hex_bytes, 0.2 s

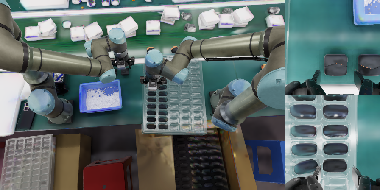R 42 958 384, 0 100 0, -100 0 4, 60. L -128 981 515, 0 100 -1, -100 -1 -5, 67. Camera 1022, -1 95 32, 100 1 0

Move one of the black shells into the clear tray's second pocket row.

8057F58098008008004F08017F77DD8008008003CC
